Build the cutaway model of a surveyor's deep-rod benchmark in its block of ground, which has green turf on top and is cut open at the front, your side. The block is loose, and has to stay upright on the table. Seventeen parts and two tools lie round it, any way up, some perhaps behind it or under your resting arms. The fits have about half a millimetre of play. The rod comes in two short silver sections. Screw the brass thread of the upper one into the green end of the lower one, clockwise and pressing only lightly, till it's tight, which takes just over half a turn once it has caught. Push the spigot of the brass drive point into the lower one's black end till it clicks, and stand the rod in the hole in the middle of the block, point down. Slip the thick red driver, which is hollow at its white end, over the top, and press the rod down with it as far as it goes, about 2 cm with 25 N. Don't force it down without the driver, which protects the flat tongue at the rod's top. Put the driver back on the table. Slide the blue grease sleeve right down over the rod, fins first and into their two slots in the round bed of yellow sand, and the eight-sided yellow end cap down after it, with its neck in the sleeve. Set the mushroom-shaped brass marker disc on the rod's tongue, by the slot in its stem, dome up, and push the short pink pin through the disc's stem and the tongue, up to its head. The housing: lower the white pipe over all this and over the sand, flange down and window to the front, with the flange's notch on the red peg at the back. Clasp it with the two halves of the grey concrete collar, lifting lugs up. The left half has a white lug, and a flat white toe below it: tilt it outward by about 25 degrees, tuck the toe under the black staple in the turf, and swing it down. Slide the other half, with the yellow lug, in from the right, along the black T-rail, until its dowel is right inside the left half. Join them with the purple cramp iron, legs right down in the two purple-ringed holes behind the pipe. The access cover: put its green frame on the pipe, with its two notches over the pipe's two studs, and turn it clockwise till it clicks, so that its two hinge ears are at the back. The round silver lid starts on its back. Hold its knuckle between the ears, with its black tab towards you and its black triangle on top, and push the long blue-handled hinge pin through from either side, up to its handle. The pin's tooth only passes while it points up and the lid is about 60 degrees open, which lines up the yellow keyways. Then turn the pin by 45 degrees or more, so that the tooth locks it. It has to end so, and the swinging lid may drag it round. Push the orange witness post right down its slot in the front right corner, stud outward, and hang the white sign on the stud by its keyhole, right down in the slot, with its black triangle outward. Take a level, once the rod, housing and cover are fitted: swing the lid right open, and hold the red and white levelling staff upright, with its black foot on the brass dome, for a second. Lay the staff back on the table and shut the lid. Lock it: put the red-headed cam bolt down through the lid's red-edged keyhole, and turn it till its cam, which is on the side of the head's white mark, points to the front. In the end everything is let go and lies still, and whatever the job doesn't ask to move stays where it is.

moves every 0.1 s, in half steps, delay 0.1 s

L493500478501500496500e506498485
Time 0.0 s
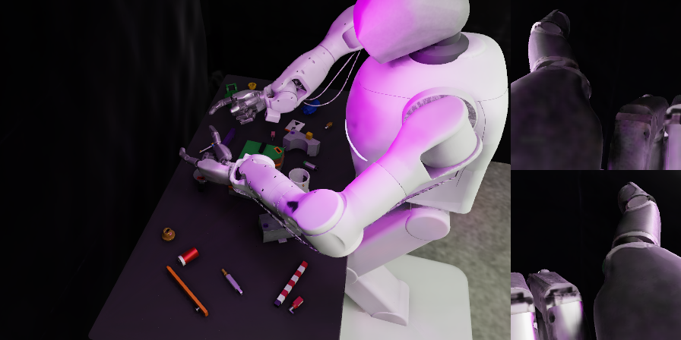C546 R473706506439504421567448447094e581661564 L458702472466485593423560482096e537671373

L481498422505500487500e522488448
L472490359507500481500e543474409
L475476324508500479500e561460391
L492460326505504482500e568450395
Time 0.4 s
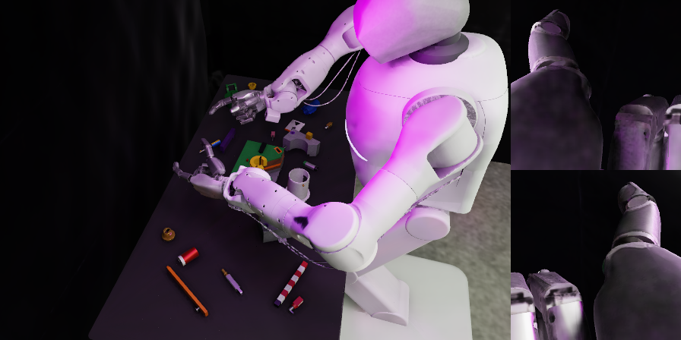C546 R473706506439504421567448447094e581661564 L454700451465484593429569485096e542668361

L505456357500506489500e563448415
L508468411498504495500e541462449
L505486465e516484480
L500498494
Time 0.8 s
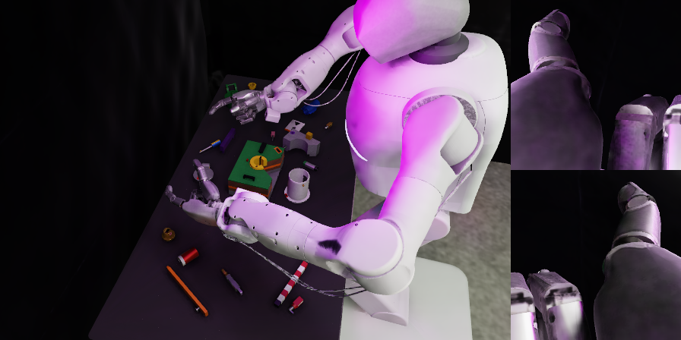C546 R473706506439504421567448447094e581661564 L454693426467486594434574488096e553659346

hold
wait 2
L505500493501502498500e506496496
L517498477500506496500e517488483
L535498453497510492500e536472469
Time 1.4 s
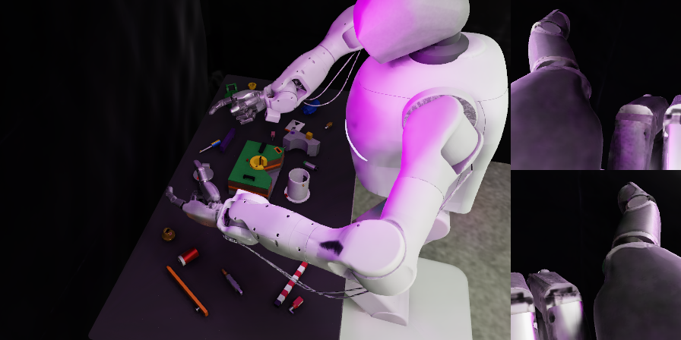C546 R473706506439504421567448447094e581661564 L455693425469486594435575489096e555658345

L555494435494516487500e551456457
L573488427489522485500e561440453
L590484427483526483500e566424457
L607480434477532481500e567408464
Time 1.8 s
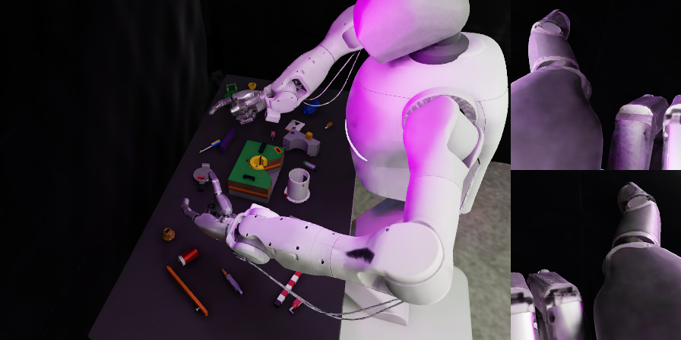C546 R473706506439504421567448447094e581661564 L469691413482494598441581494096e565647337

L619478440472538479500e565398476
L626476450466542476500e556388489
L635486460461546474500e543382506
L631486466462544475500e532388517
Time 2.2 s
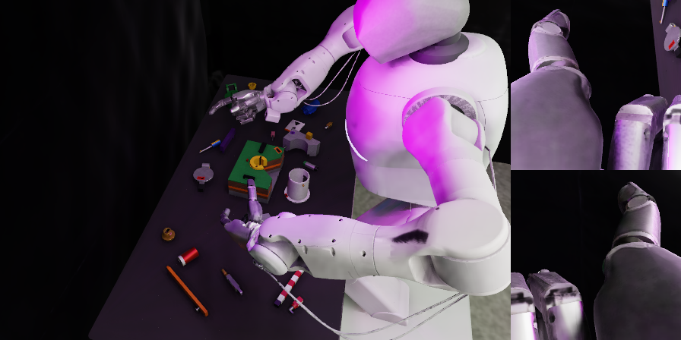C546 R473706506439504421567448447094e581661564 L495686402513517598453588491096e578626332

L620488471462542475500e522400526
L600490474468536477500e513418528
L574492479475528482500e508440524
L544496487485516490500e502466516
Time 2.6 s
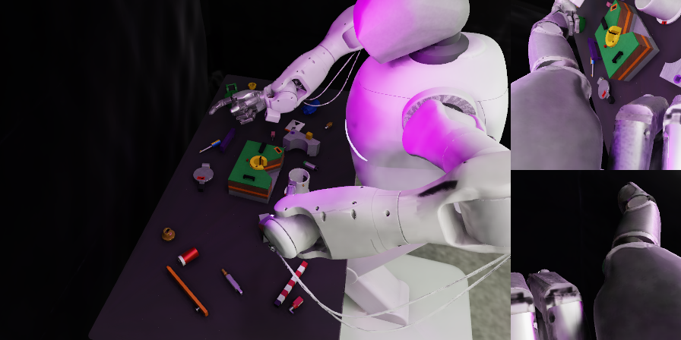C546 R473706506439504421567448447094e581661564 L521684396547535581466592480096e582607337

L515498493495506496500e502486507
L503500499
hold
hold
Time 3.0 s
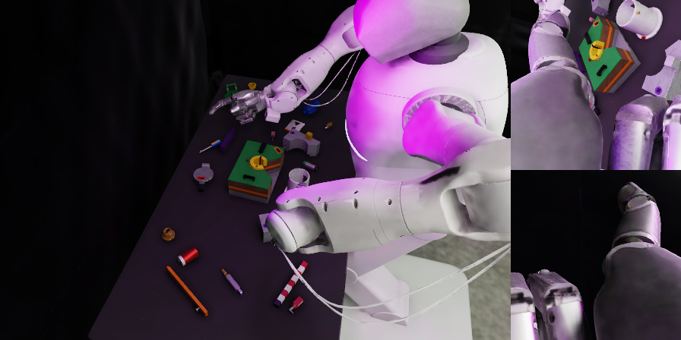C546 R473706506439504421567448447094e581661564 L523684395550536579467592478096e582603338

hold
R502500507e506500502
R507498526e518502509
R515496555497500501500e537502521
R526494583e554500527
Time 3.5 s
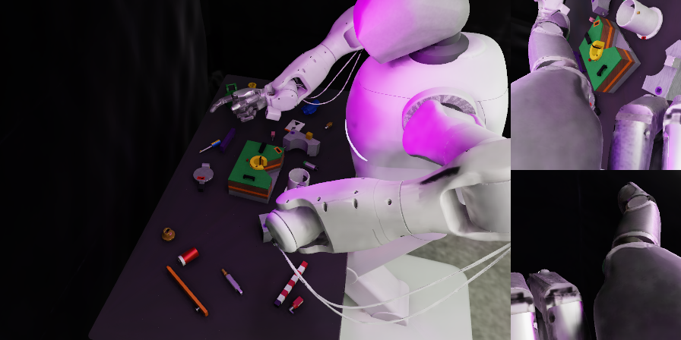C546 R474706510440503420567448447094e584661566 L523684395550536579467592479096e582603338

R539492607499500502500e571494533
R553486625504498501500e583486536
R568482637509496499500e593474536
R583478643516492498500e597460533
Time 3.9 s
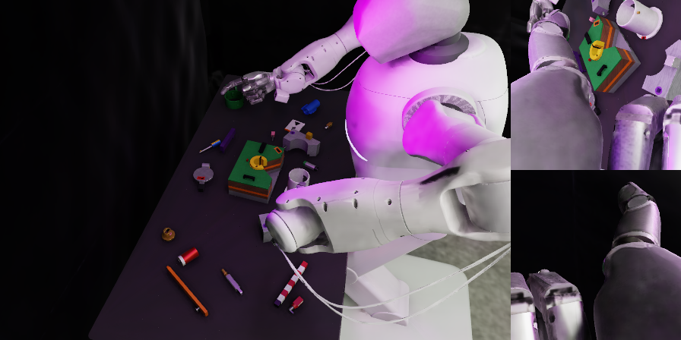C546 R484703533441503420568449448094e600659572 L523684395550536579467592478096e582603338

R598472642524488494500e598444529
R608464633530486488500e595428521
R613456620537480482500e584414515
R615452604543476476500e571402506
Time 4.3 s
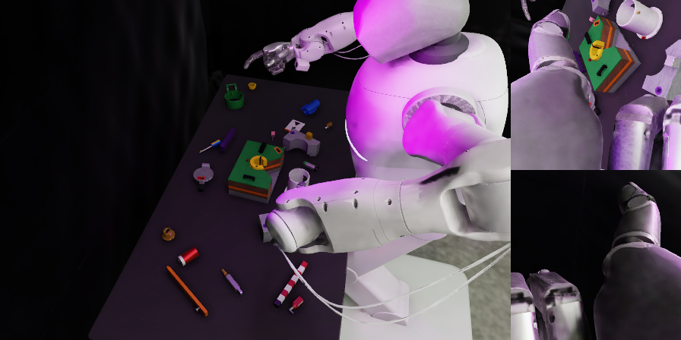C546 R508695565453526416572455446094e621643578 L523684395550536579467592478096e582603338

R610448587546474470500e555394497
R603442571545472466500e538394489
R593444555545472461500e519390484
R585444541547470456500e502390479
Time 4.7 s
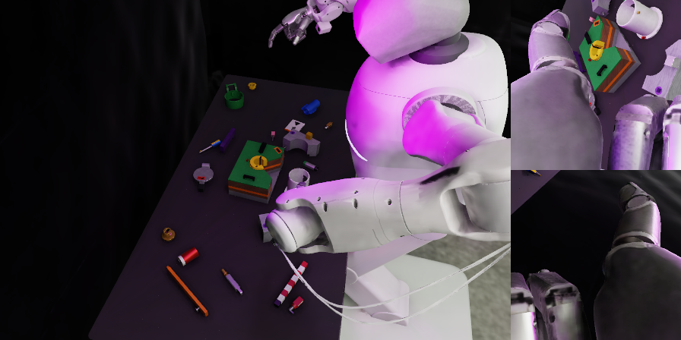C546 R528685579476558422572456446094e630625577 L523684395550536579467592478096e582603338

R568446530542474458500e493408478
R552456520536478462500e485426477
R538462512528482470500e483440478
R525470507521486478500e485456484
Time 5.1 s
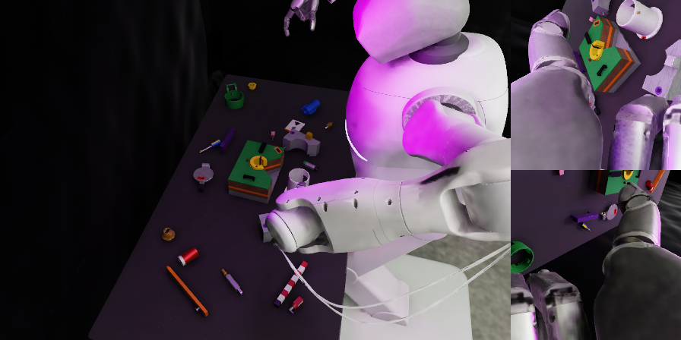C546 R542673585513581443568451446094e629606572 L523684395550536579467592478096e582603338

R514484503512492485500e491476490
R506494502504498495500e497492497
hold
hold
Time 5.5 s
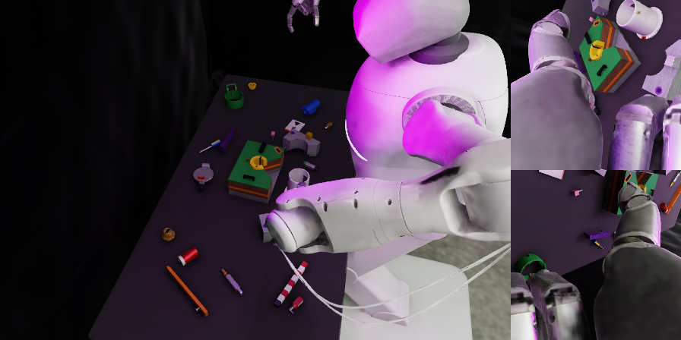C546 R544671586520583448567450445094e627602571 L523684395550536579467592478096e582604338

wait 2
Le502500501
L502504501499504504500e503506497
L502510501498508506500e503514493
L502516501499510508500e502524488
L501520503498514512500e503530486
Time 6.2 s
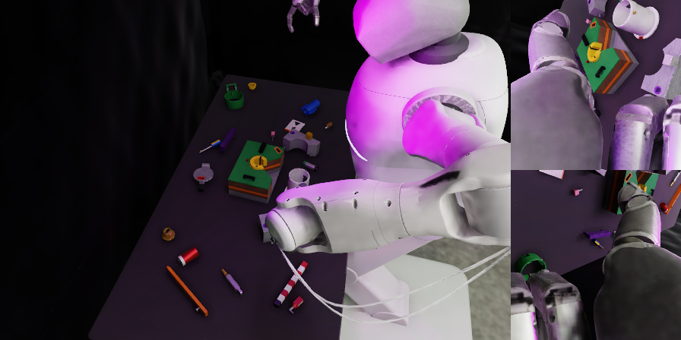C546 R544671586519583448567450445094e627602571 L523686395552539576463590479096e582607337

L502522507499518515500e501538485
L500526511498520516500e498544484
L497528514497522520500e495550485
L491530518498526523500e490554486
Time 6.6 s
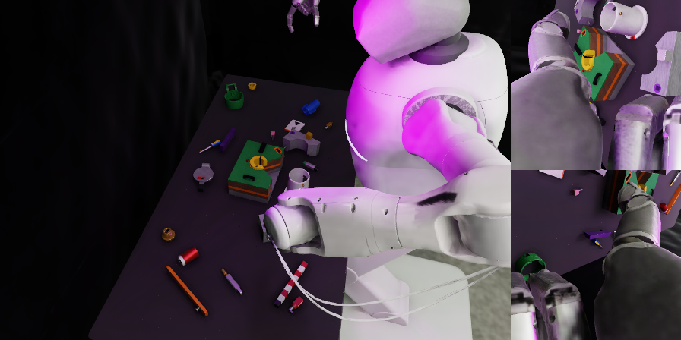C546 R544671586519583448567450445094e627602571 L523691396557547568451585482096e582614334

L486530525497528525500e483558487
L485530528496530526500e480560490
L479528533496532528500e476560495
L474524539494532532500e470560499
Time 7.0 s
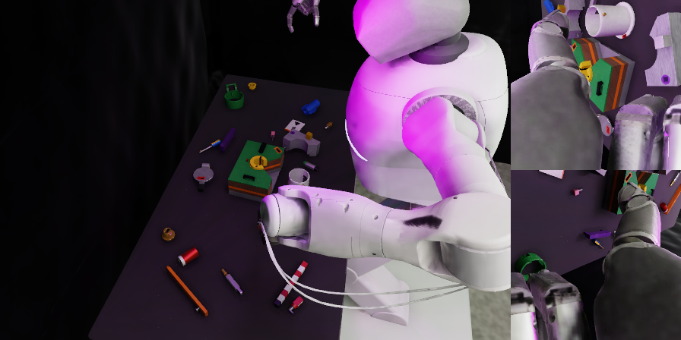C546 R544671586519583448567450445094e627602571 L519697401559560553432573492096e579626332

L471520542493534534500e466556504
L465516547491534535500e460554508
L462512550491534535500e456550513
L460504553493534536500e455544517
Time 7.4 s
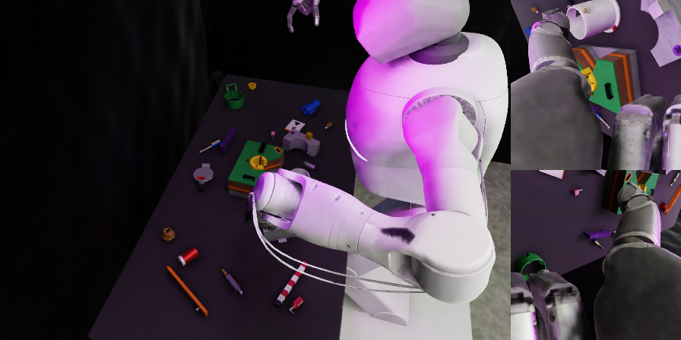C546 R544671586519583448567450445094e627602571 L512702410552578535416553507096e572638333

L460500555493532536500e456538520
L460494555490530537500e455532522
L460488553491528535500e457526524
L463484552492526533500e458522525
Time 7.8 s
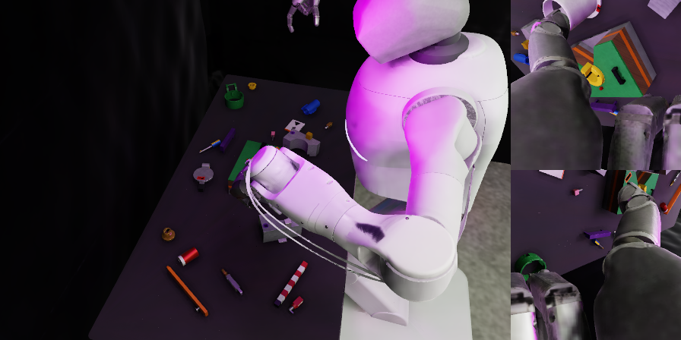C546 R544671586519583448567450445094e627602571 L503701422535592518408530525096e562646337

L464482548492522531500e461516524
L470482544493520529500e466512521
L475482538493518525500e471508519
L480484531495514519500e476506517
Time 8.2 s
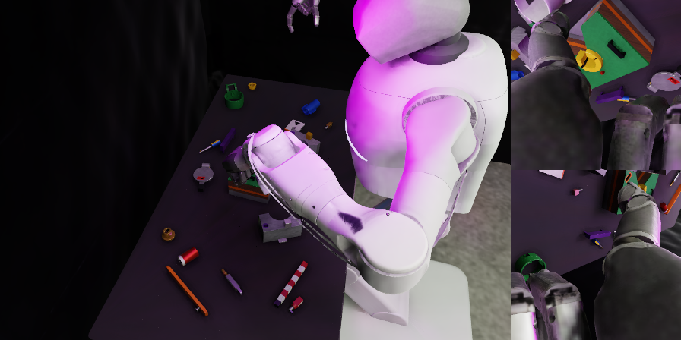C546 R544671586519583448567450445094e627602571 L496697432513599508409509540096e554649342

L485488522497508514500e482504513
L493492512497504507500e491502507
L498496506e497500503
hold
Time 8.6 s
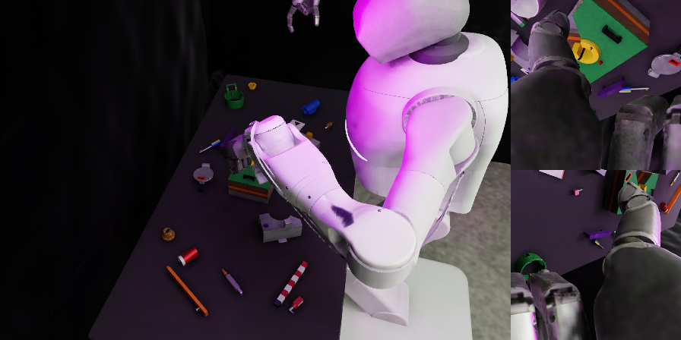C546 R544671586519583448567450445094e627602571 L494695435507600506410503543096e551650344

hold
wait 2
R501508496499502497500e498498499
R503524486497508490500e492496499
R510546474496518481500e485492499
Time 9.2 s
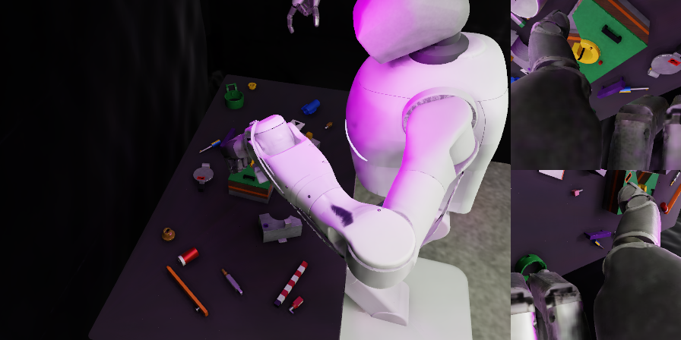C546 R544672585520582447565448445094e626601571 L494695435506600505410503543096e551650344

R522562464493524474500e482488497
R536570456491528467500e478488496
R546568453492530460500e477490498
R552560453493526461500e479492498
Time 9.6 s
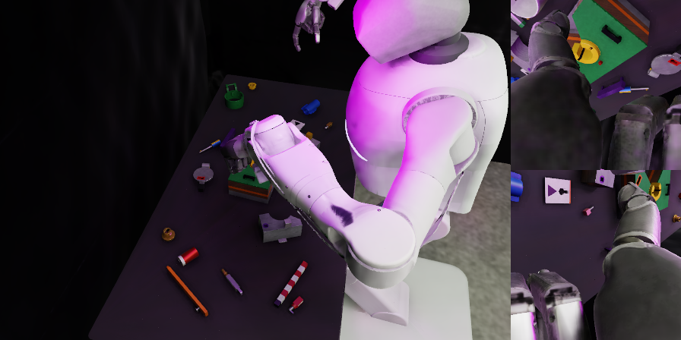C546 R550685577526574438541434438094e623599570 L494695435506600505410503543096e551650344

R549546461493520467500e484492498
R533526476495514479500e488496498
R512510490499506491500e496498499
hold
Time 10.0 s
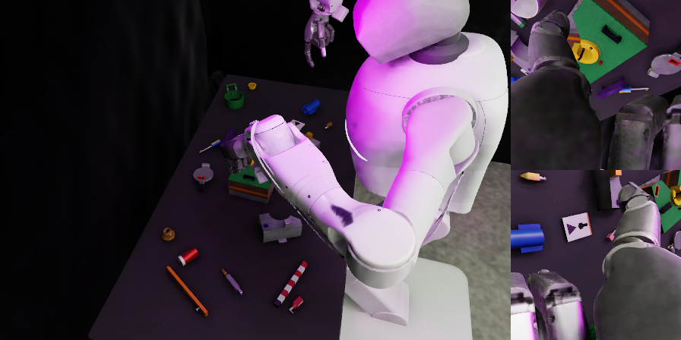C546 R558693570531566432519425436094e619598570 L494695435506600505410503543096e551650344

hold
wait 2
R504502500e504502501
R513506494500496500500e516508502
R524512488501490503500e530516505
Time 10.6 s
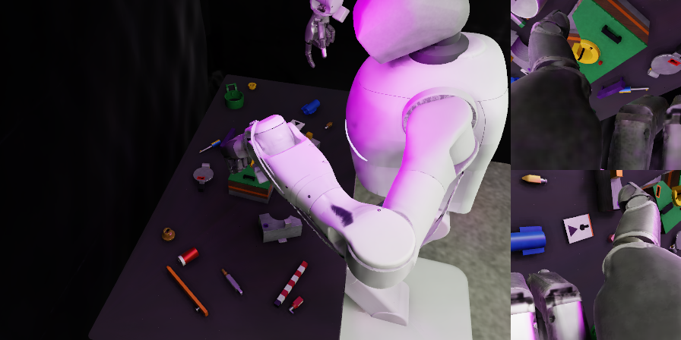C546 R559694569532566432519425436094e622599570 L494695435506600505410503543096e551650344

R530516477500488504500e542524507
R529522464498484506500e548534510
R526526454499478508500e545546511
R518526441500472511500e543552512
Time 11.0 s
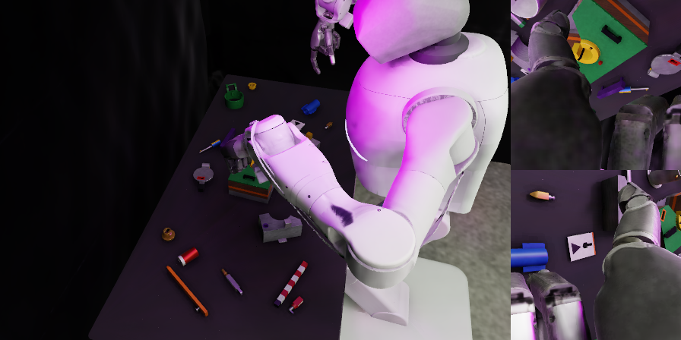C546 R565698563537567436528426439094e629605572 L494695435506600505410503543096e551650344

R505524431499468513500e534558513
R494522425501466515500e523562513
R487516422504464519500e513558511
R479508426505464521500e502552511
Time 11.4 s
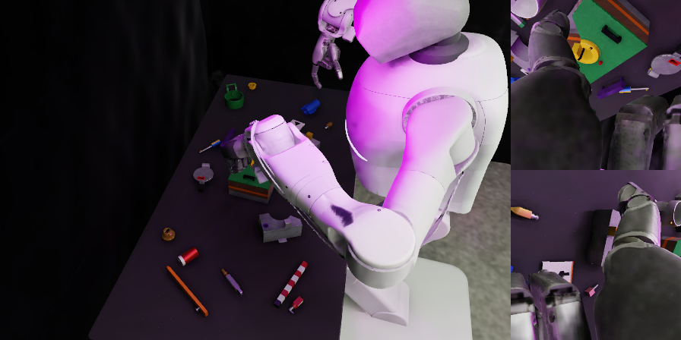C546 R566703549544572447549431447094e635617574 L494695435506600505410503543096e551650344

R478502434506466519500e496546509
R481498443504472517500e491538507
R484496458503478514500e492526505
R490498477503486510500e492514503
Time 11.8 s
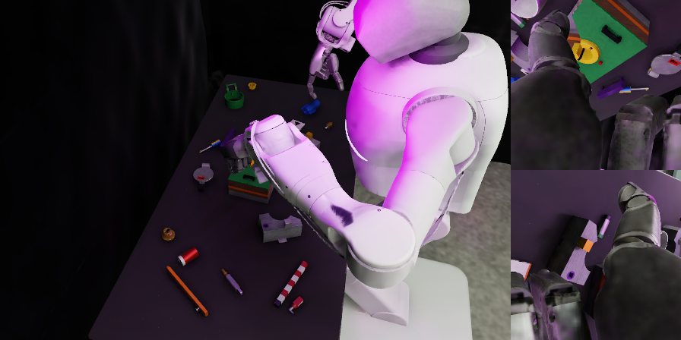C546 R562704536545580460569440459094e635625576 L494695435506600505410503543096e551650344

R495498490e497506501
R499500497
hold
hold
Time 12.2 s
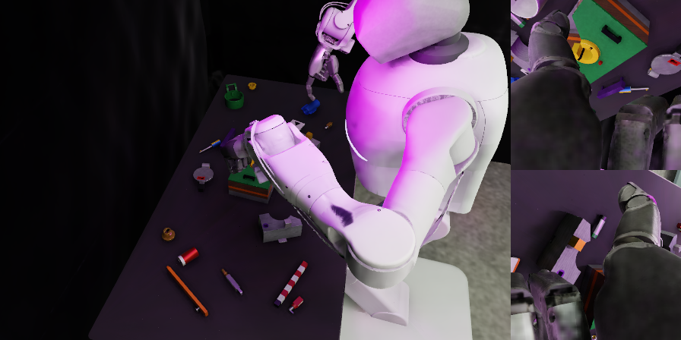C546 R561704534544581462572443461094e634627576 L494695435506600505410503543096e551650344

hold
R499502497e497504501
R492512493501496503500e490512503
R484524485502492507500e481522506
R478534474501488509500e474530507
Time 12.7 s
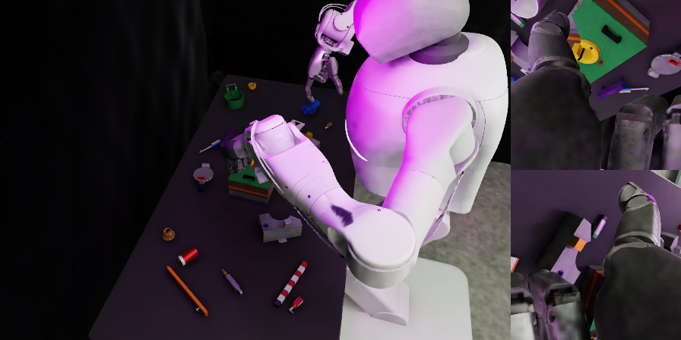C546 R560706533544582464574444462094e632629577 L494695435506600505410503543096e551650344

R470540465501484513500e462536509
R466546455504478517500e454540508
R464550443506474519500e442542506
R463550434505468521500e433540502
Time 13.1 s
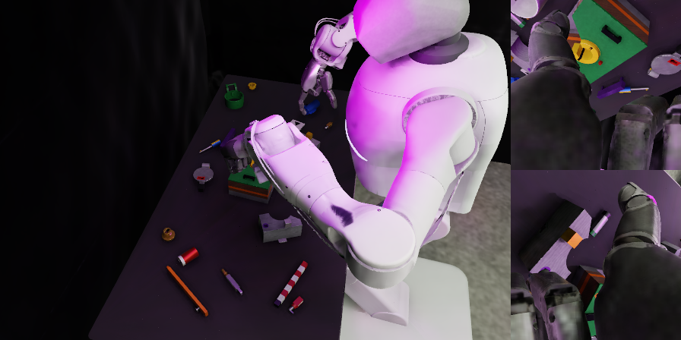C546 R553715525539588472584454472094e624637578 L494695435506600505410503543096e551650344

R463548428508460524500e423534499
R466546421509456527500e415528493
R472542417508450529500e411520487
R479538419510446530500e408512482
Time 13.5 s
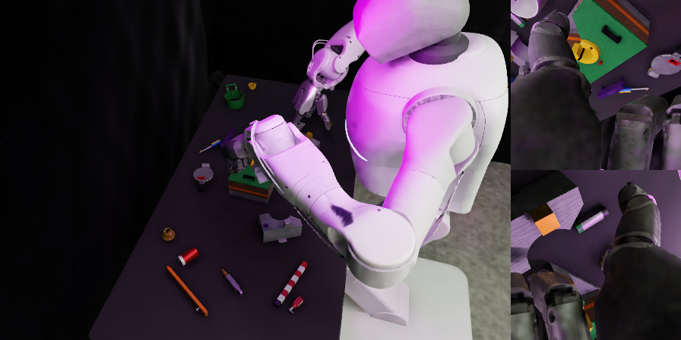C546 R546725509527596488596472498094e607643578 L494695435506600505410503543096e551650344

R488534425512444530500e408502478
R496532432513442528500e412494473
R502530443513440527500e416486468
R509528454514442525500e423478466
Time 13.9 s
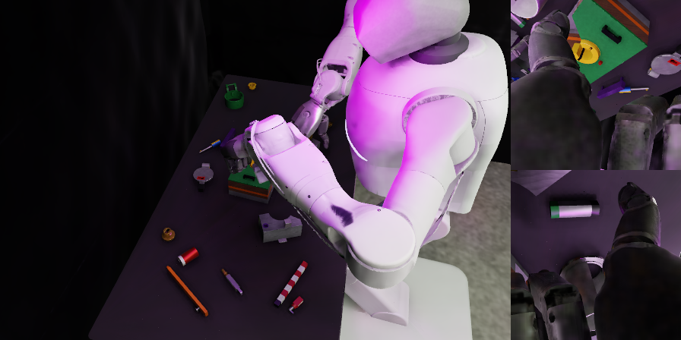C546 R543733494506600505592492537094e588643573 L494695435506600505410503543096e551650344

R515526467513444522500e432474465
R517522479513448518500e442472467
R516520491511456515500e454474470
R514516497510464512500e464478476
